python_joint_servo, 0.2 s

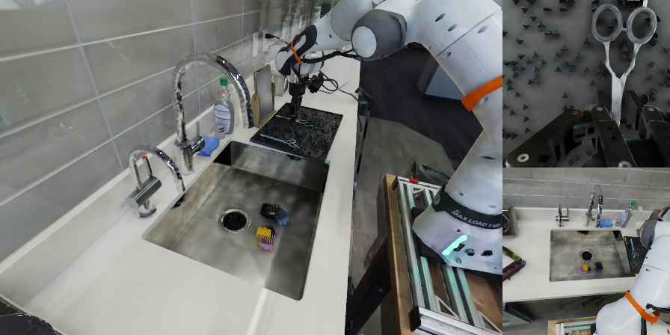R joints -24 56 -27 -76 24 123 -52, 517 -500 193, -7 2 -100, 6 100 1, 25. Camera 337 568 688, 26 -75 -60, -93 -37 5
arm.servo_j([-0.425, 0.973, -0.465, -1.329, 0.427, 2.148, -0.914])
arm.gripper.move(0.025)

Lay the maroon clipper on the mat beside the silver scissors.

arm.servo_j([-0.418, 0.952, -0.475, -1.333, 0.418, 2.127, -0.908])
arm.gripper.move(0.024)
